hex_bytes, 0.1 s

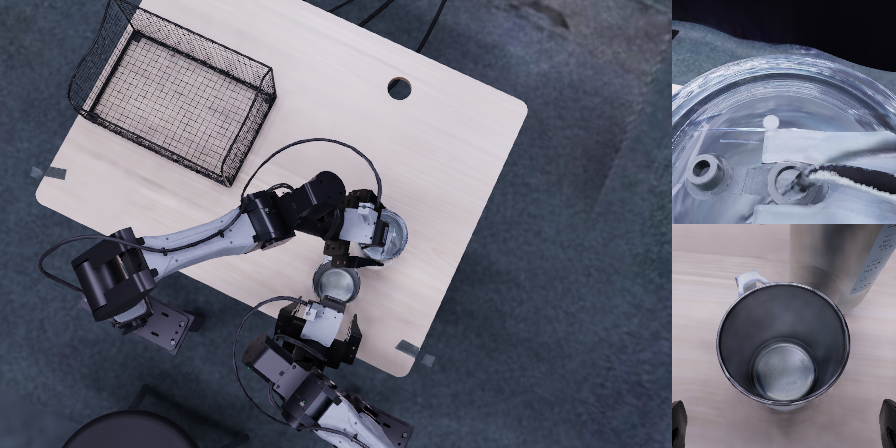R -21 1372 61, 23 66 71, 95 0 -31, 97. L 74 1333 187, 83 53 -17, -19 -1 -98, 87. Camera 1496, 0 99 16, 100 0 0

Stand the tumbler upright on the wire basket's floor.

8008008008008008000088018068078047FA8025CB
